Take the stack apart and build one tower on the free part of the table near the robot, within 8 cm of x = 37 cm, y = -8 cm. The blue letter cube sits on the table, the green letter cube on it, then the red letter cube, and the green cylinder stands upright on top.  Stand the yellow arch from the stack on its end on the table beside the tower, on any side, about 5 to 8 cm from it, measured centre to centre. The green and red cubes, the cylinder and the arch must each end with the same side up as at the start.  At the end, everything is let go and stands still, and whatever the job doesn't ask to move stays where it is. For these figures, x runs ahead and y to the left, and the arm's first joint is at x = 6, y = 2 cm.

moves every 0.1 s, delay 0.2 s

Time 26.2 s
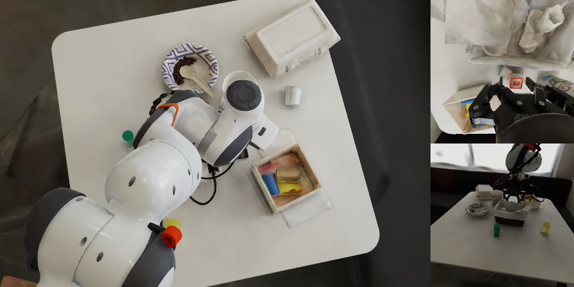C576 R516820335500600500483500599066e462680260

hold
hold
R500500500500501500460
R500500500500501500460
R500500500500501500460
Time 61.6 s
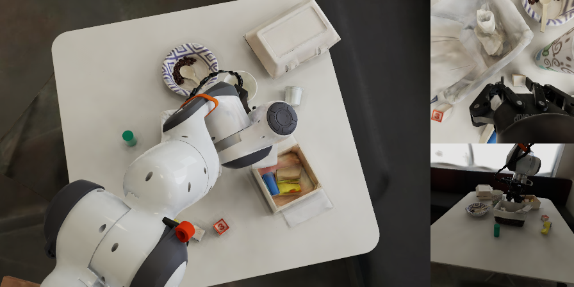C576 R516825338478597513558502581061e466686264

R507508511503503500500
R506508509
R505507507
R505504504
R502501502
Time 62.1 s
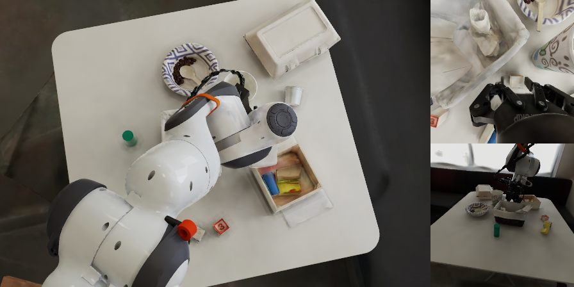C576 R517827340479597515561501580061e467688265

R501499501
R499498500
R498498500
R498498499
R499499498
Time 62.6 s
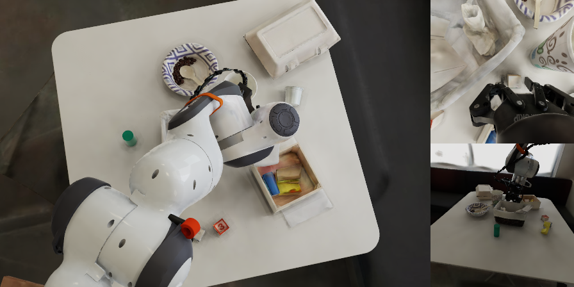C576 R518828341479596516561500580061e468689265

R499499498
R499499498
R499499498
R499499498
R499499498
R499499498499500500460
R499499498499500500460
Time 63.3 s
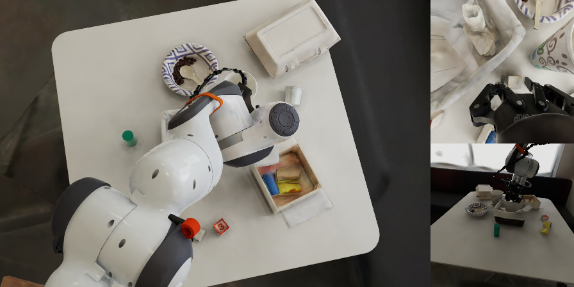C576 R518828341479596516560500580059e468689265

R499499498499500500460
R499499498499500500468
R499499498499500500478
R499499498499500500486
R499499498499500500486
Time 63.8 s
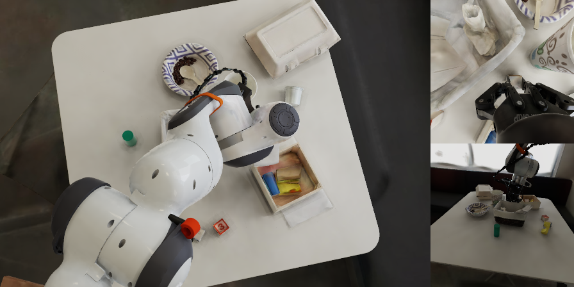C576 R518828341479596516560500580031e468689265

R499499498499500500486
R499499498
R499499498
R499499498
R499499498
R499499499
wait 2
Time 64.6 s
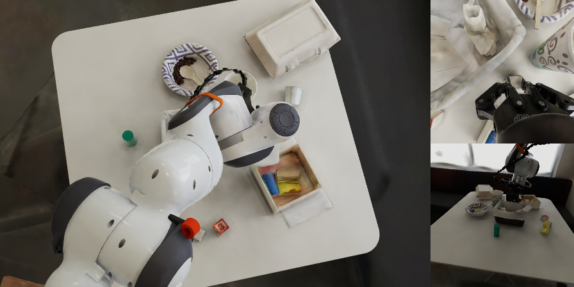C576 R518828341479596516560500580031e468689265

hold
R499488498
R498477496
R498470495
R498466494
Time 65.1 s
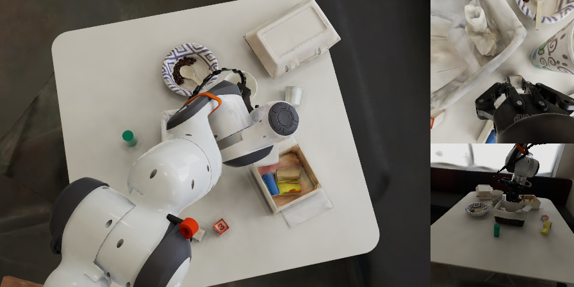C576 R517826340479597515560501580031e467687264

R499468492
R499471490
R499475487500499500490
R499477484
R499478481
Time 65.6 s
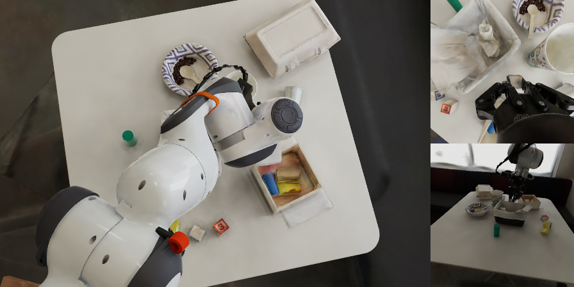C576 R518813337479597515560501580031e464680259

R499479479500498500490
R499480475
R499481472501497500490
R498483470501496500490
R497485468502495500490
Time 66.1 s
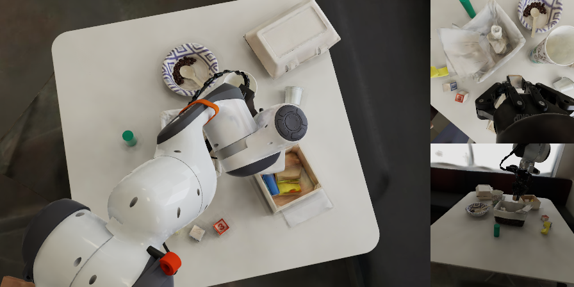C576 R518806329479597514560502580031e462674252

R495487466502495500490
R494488465502494500490
R492490461502494499490
R491491459502494499490
R490493459503494499490
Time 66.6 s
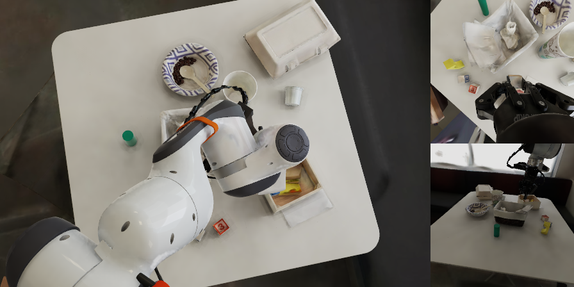C576 R516803317478597512557503582031e460668245

R489494460503494498490
R488496460503494497490
R487497461504494497490
R485498463504495497490
R485498465504495496490
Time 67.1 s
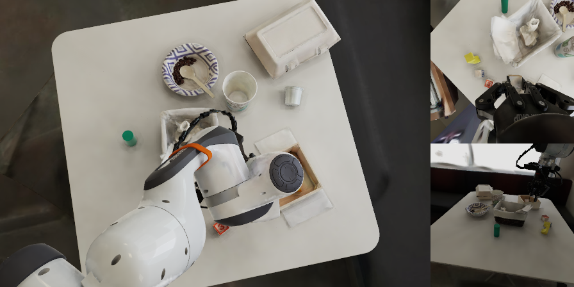C576 R509802301475596510553505585031e456662236

R484500466504495496490
R482501467504495496490
R480503468504495496490
R480505469503495496490
R489503479503496495490
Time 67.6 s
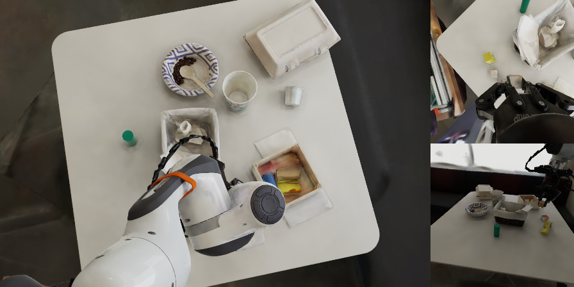C576 R499804288474596510549505587031e452658226

R492505484504496495490
R494506488504497495490
R498505493504497496490
R499507496504497496490
R501508499504498496490
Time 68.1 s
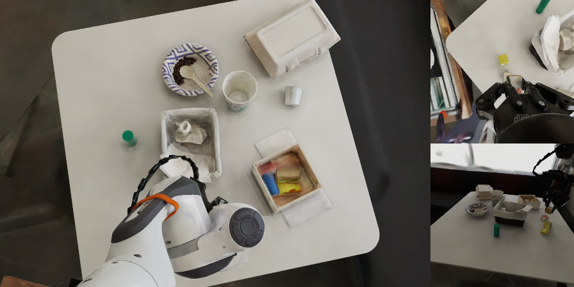C576 R491807278473596508546505589031e450657221

R503507502504498496490
R504508504504499496490
R505508506504499496490
R506508507504499496490
R507509507503499496490
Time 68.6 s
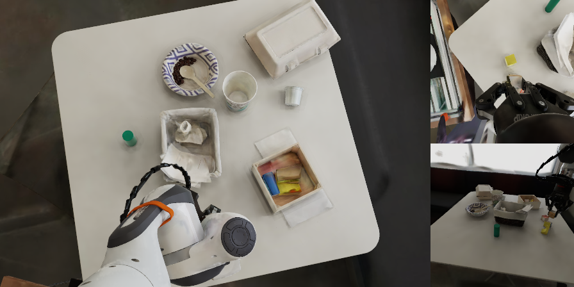C576 R488810275473596509545504589031e449656220

R508509507503499496490
R509510507503499496490
R510512506502499496490
R511510507502499496490
R512509507502499496490
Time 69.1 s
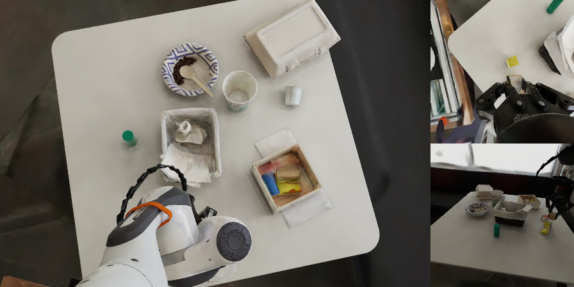C576 R487811275473596510545503589031e449657221

R513507508502499496490
R513506509502499496490
R513505509502499496490
R513505509502499496490
R512504508502499496490
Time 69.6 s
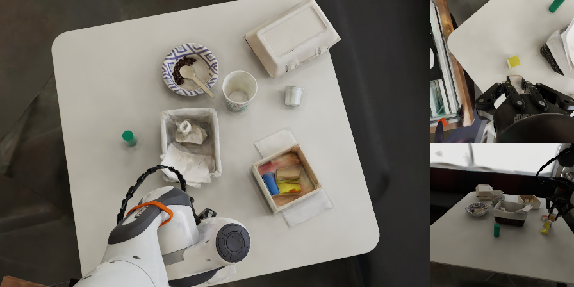C576 R487813275474596510545502589031e450657222

R509503506
R507502504
R504501502
R502500500
hold
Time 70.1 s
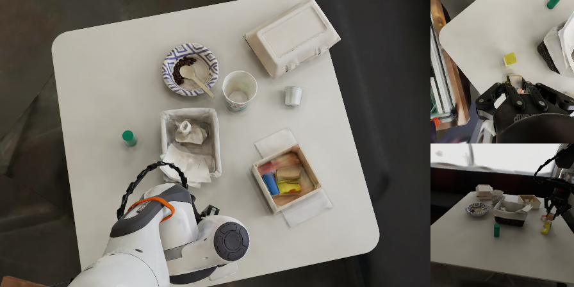C576 R489814277477597511544500590031e451658224

hold
R500498499
R500498499
R500498499
R499498499
R499498500
R498498500
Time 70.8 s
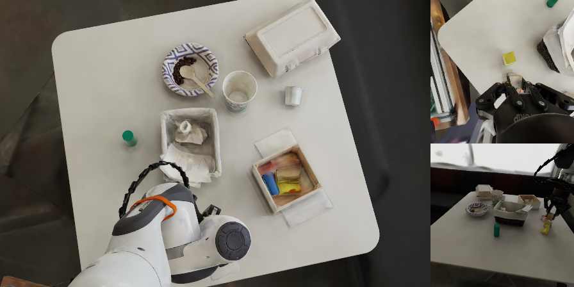C576 R490814277477597511545500590031e451658225

R498498500
R500502501500503501490
R501506502500506501490
R501509502500508501490
R502511502499508500490
R502514500499506499490
R502516499498503499490
R501516498
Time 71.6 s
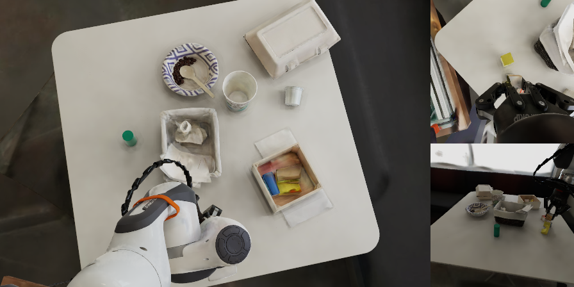C576 R490815278477596514551499586031e451658226

R501513498
R502510499
R503507500
R504506501
R504506501
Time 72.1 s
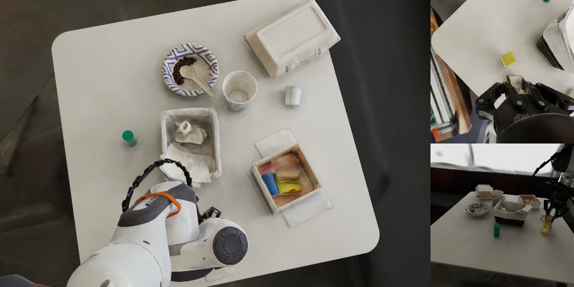C576 R489817277477596514552500585031e452659229

R503505500
R502505500
R501503500
hold
hold
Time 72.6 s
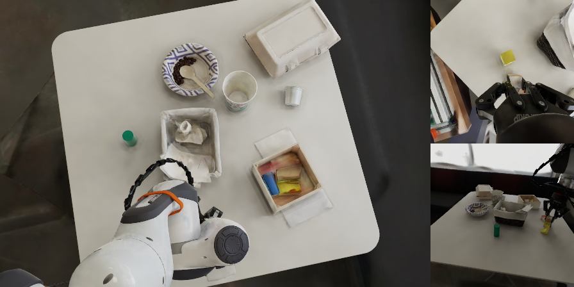C576 R490819277478597513552501585031e453660230

R499499501
R499498501
R498498501
R499498500
R499498500
R499498500
R499498500
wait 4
R499499499501501500524
R499499499500501500524
R499499499500501500523
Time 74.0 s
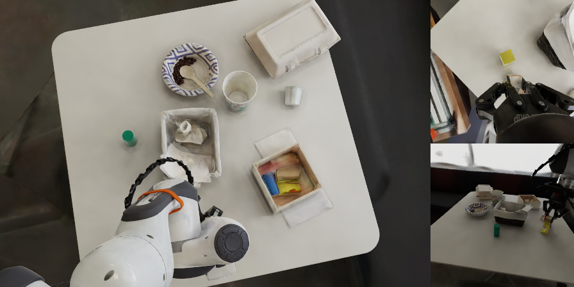C576 R490819277478597513552500585031e453660231

R499500498500500500514
R499500498500500500506
R499500498
hold
hold
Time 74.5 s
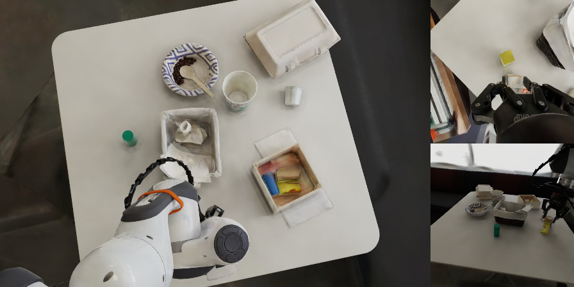C576 R490819277478597513552500585054e453660230

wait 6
R499488499
R498475497
R497467497
R495462498
R498469500500498502500
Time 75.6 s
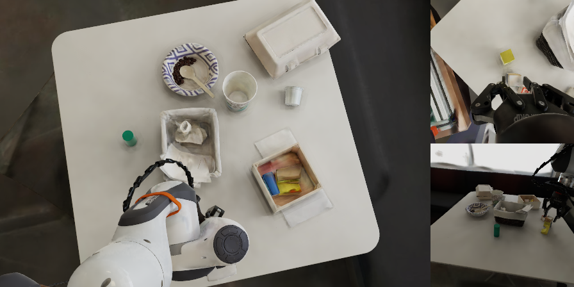C576 R491815277480597513551499586054e451658227

R504479501500494501500
R510491501499487500500
R514500501498482498500
R516505501497476497500
R517508501497474496500
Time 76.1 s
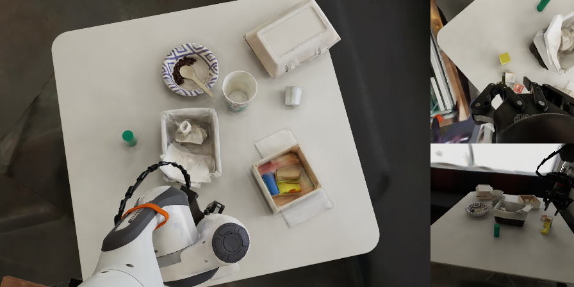C576 R493807279482597514541495591054e448656219

R517511500496472496500
R517513500496472496500
R517513500496471495500
R517514501497471495500
R517514502497471494500
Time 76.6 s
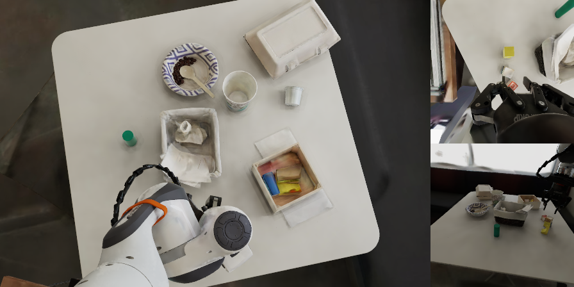C576 R496809279485599508509493599054e450657221

R517514502497471493500
R517514503497470493500
R516514504497470493500
R516515504497470493500
R516515504498471493500
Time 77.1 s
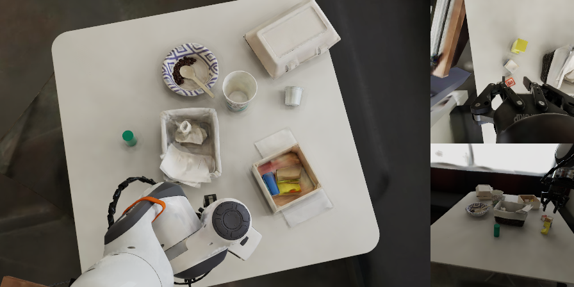C576 R500811279490599504477494597054e451658225

R513514503498478495500
R512514503497481496500
R512514502497482496500
R513515503497481495500
R512514503498484496500
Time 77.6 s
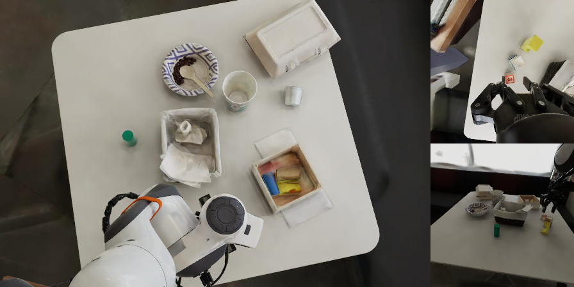C576 R503813279496600502452496587054e452659228

R510513502498488497500
R509512502498491498500
R508510502498493499500
R507509502498495499500
R507508502498497499500
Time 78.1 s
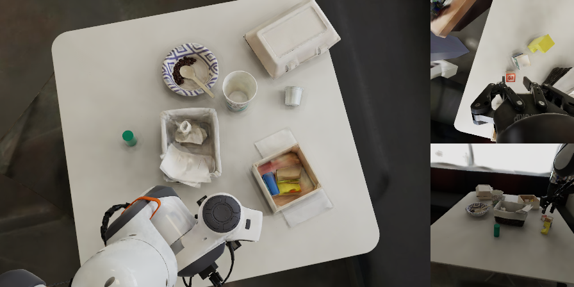C576 R504815280499600502440498580054e453660230

R507508501498498499500
R507508501498498499500
R507508501498498500500
R506507501
R506505500
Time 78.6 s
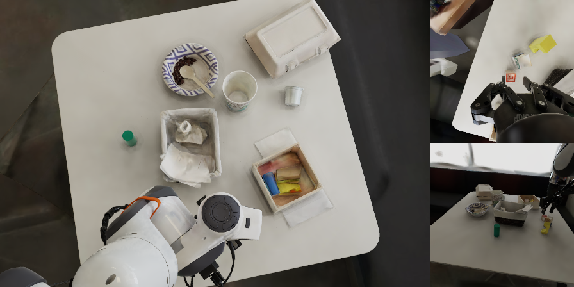C576 R504816280500600501439499579054e454660231

R504503500
hold
hold
R499498500
R498498499
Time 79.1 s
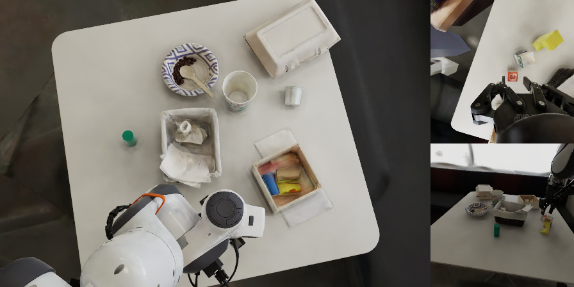C576 R506818280500600500438500579054e455661234

R498498499
R498498499
R498498499
R498498499
R498498499
R498498499
R499506501
R500512502
R501517503
R502519503
R503520502
R504520502
R504519502
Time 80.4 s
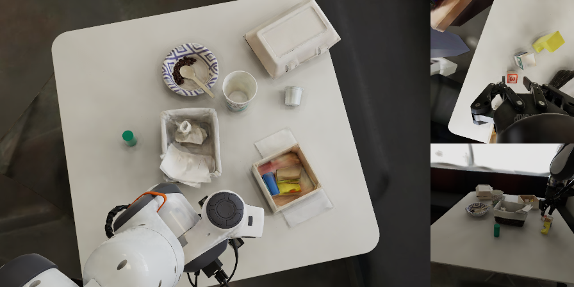C576 R505820280498600500438499578054e456662235

R504518503
R504515503
R504515503
R504515503
R504513503
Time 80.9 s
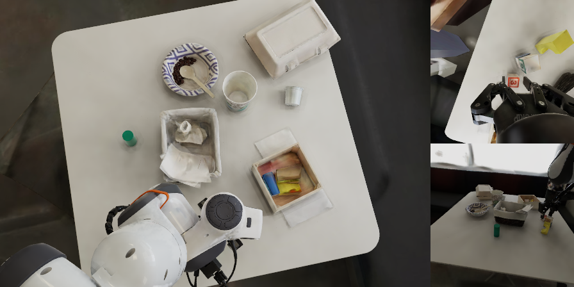C576 R504824280498600500438499578054e458664238

R505511503
R505509503
R505508504
R504507503
R503505502
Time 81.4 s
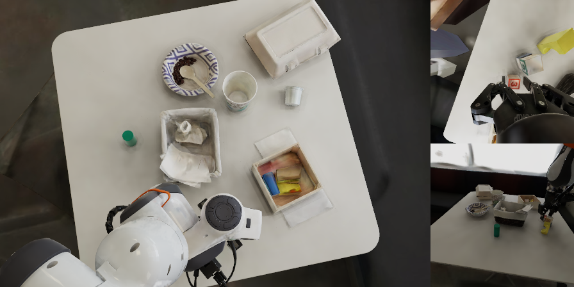C576 R505826280499600500438499579054e460665240

R502503501
hold
hold
R499498500
R499498500
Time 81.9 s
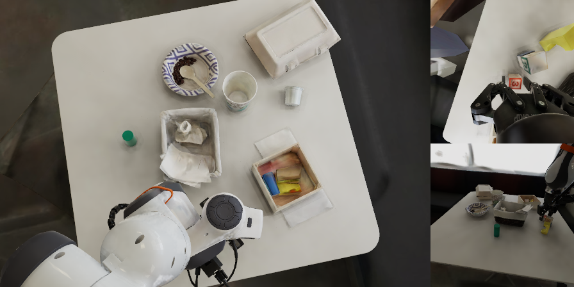C576 R506828280499600500438500579054e460667242

R499498500
R499498500
R499498500
R499498500
R499498500
R499498500
R499498500500500500462
R499498500500500500462
R499498500500500500465
R499498499500500500475
R498499499500500500484
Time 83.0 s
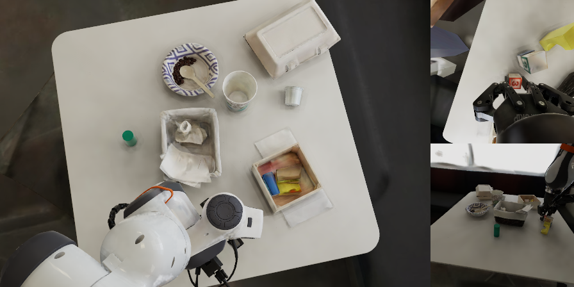C576 R506827281500600500438500579032e460667242

R498499498499500500486
R498500498499500500486
R498500498499500500486
R498500498
R499500498
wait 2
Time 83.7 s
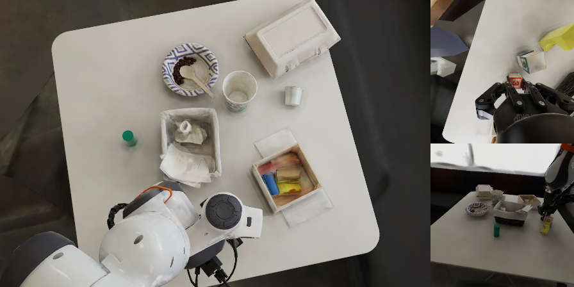C576 R505827281500600500438500579031e460666242

hold
hold
R498487499
R497474497
R496456498
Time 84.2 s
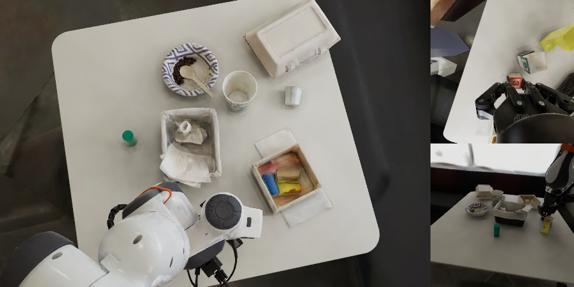C576 R506827280500600500438500579031e459665240

R495442499
R493444499502498501490
R491451499502495501490
R487464497502492501490
R485475496501489501490
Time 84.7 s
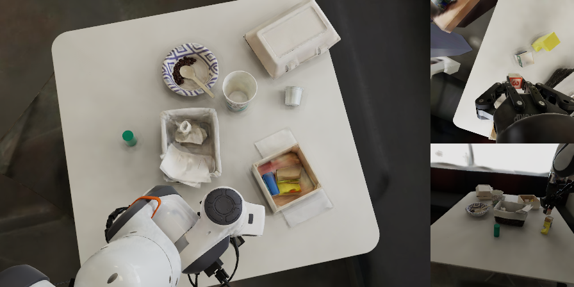C576 R505810280500600499436501577031e452659227

R481485496500486500490
R478490496500483500490
R477496496500481501490
R479498497500482501490
R482499497500484501490
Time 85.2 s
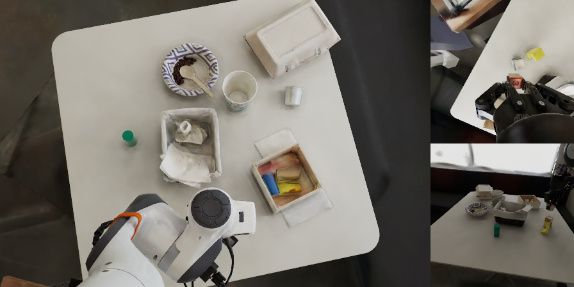C576 R499805278500600499426501567031e448656217

R486500498501486500490
R489499499501488500490
R492499501501490500490
R494500502501492500490
R494501503501493499490
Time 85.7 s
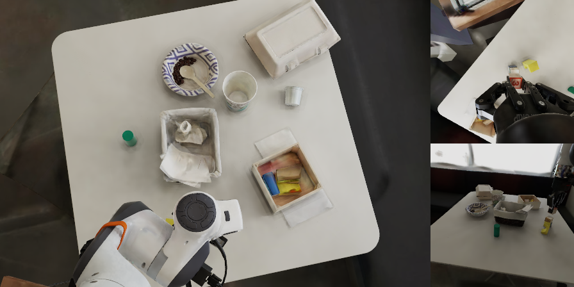C576 R492805276499600499417500556031e446655214

R494503502501493499490
R496502503502494499490
R499501504502495499490
R502500506503496499490
R504499506503496499490
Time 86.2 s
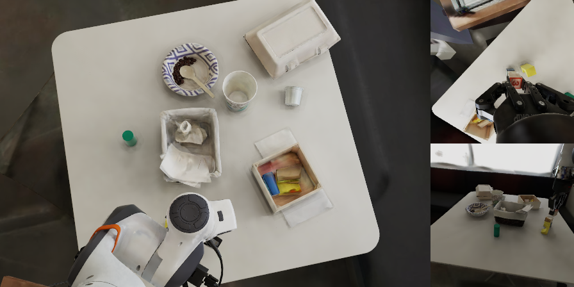C576 R490806275499600498415500553031e446655213

R504499506502496499490
R504499506502497499490
R503499505502498499490
R503500504
R502500502
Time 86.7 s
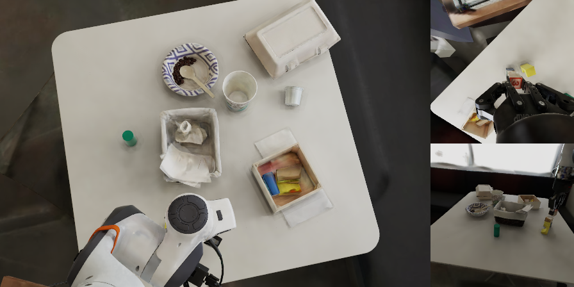C576 R490806276500600499413500550031e446655213

R502501500
R502501499
R501501499
hold
hold
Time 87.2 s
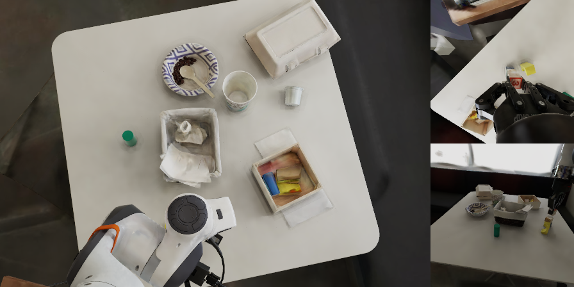C576 R490806277500600500413500549031e446655213

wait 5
R501506501
R501509501
R502511502500501500490
R502512503
R502509503
R501509503
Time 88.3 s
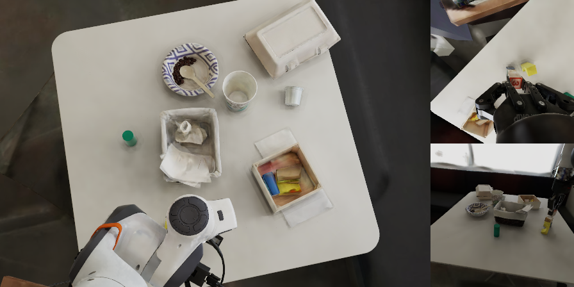C576 R491808276500600500414500551031e446655215

R500509503
R499508503
R499506504
R499503504
R499501504
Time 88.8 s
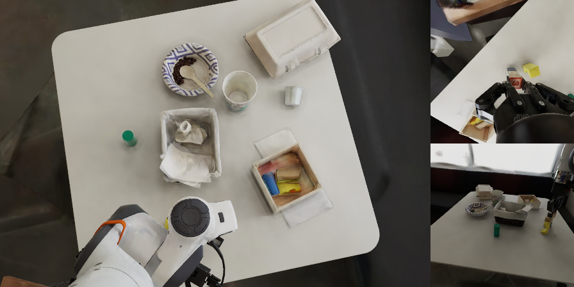C576 R491811276500600500414500551031e448656219

R499500505
R499500505
R499500504
R500500503
R502500502
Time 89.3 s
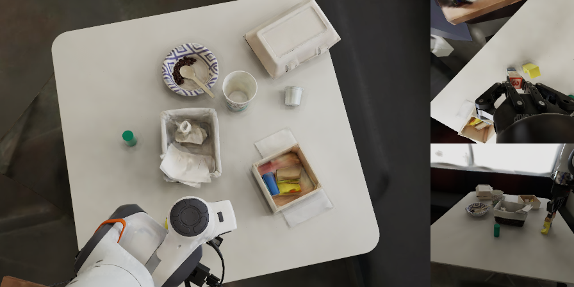C576 R490811277500600500414500551031e448656220

R503500501
R503500500
R502500499
hold
hold
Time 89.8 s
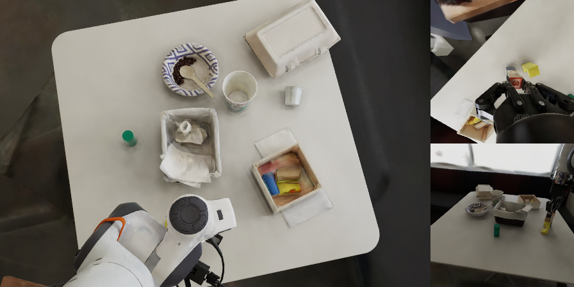C576 R491811277500600500414500551031e448656220

hold
hold
R499500500500500500524
R499500499500500500524
R499500499500500500523
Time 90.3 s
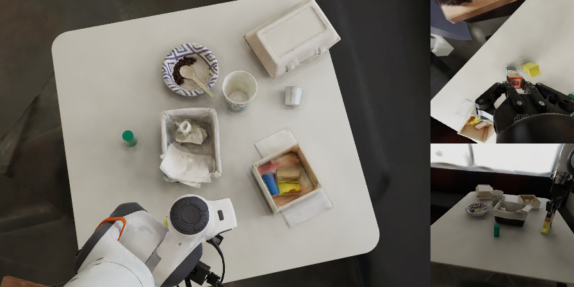C576 R491812277500600500414500551031e448656220

R500500499500500500514
R500500499500500500506
R500500499
R499500499
R499500499
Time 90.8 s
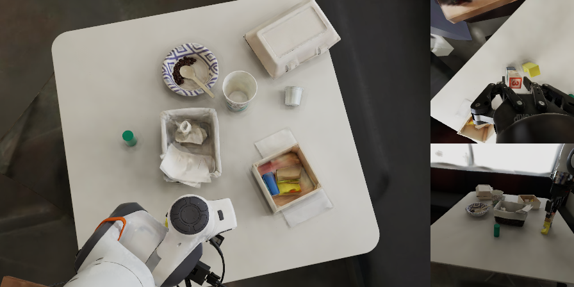C576 R491811277500600500413500550054e447656218

R499500499
R499500499
R499500499
R499500499
R499500499
R499500499
R498489498
R497479497
R497472498
R496467499
R495466501
R494468503
R492472507
R490475511499501500500
